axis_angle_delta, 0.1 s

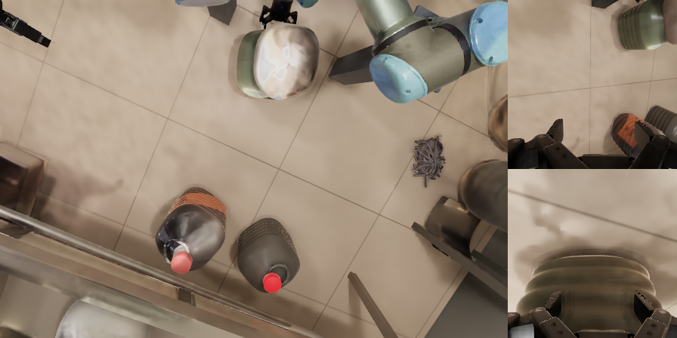R -3 59 111, -59 -17 -79, 29 -96 -1, 87. L -402 621 637, -18 -41 -89, 1 -91 42, 87. Camera -314 85 1531, -18 -14 -97, 43 -90 5

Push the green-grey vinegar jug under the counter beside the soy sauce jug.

right position: -0.5 0.9 0.0; rotation: 1.00 0.02 -0.06 0.2; gripper: 8.8
left position: 0.0 0.0 0.0; gripper: 8.7
